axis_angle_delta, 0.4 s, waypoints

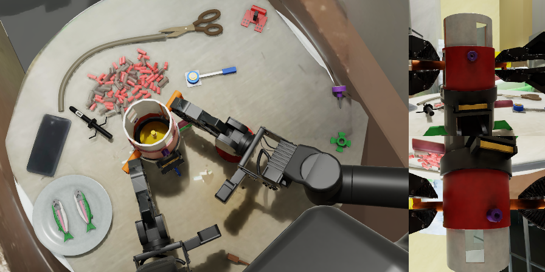R 421 -92 142, 93 36 -6, 6 1 100, 16. L 369 51 140, 94 -35 -2, -1 2 -100, 16. Camera 182 20 1005, 17 -13 -98, -61 -79 0

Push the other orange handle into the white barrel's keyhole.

right position: 0.0 0.0 -0.8; rotation: 0.33 -0.94 -0.02 17.1; gripper: 0.0
left position: 0.0 0.0 0.0; rotation: 0.82 0.17 0.54 0.1; gripper: 0.0
